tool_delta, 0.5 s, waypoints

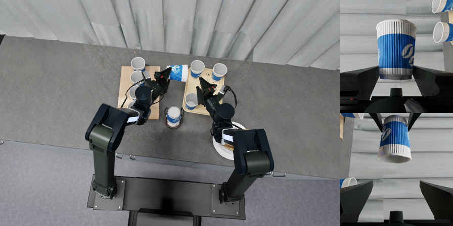R 138 744 393, -44 -1 90, 0 -100 -1, 83. L 8 747 449, 58 1 82, -1 100 0, 59. Camera 1002, 1 94 33, 100 -1 0

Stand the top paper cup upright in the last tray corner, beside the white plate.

R544499570501500500501 L503500506501498499499
